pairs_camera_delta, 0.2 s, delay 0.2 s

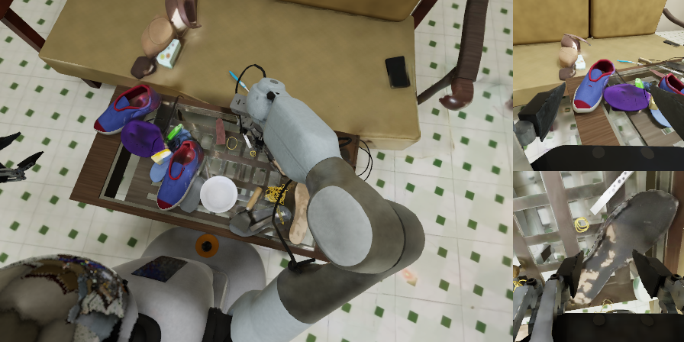R 22 -100 843, -1 19 98, 38 -91 17, 56. L -602 -76 653, 55 -69 48, 82 54 -18, 92. Camera 945, 0 -25 -97

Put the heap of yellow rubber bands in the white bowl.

R: position x=+27 y=+118 z=-33 rotation rx=-5.9 ry=+7.0 rz=-10.5 grip=+9
